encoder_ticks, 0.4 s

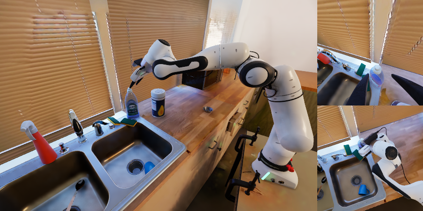R joints -1 29 12 -74 -5 142 48, 846 120 535, 63 10 -77, 16 -99 0, 64. Camera 250 736 855, 48 -73 -49, -84 -54 -1
2033,2380,2181,1207,1996,3664,2595,64

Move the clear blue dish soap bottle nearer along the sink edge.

2042,2418,2178,1237,1986,3672,2602,63
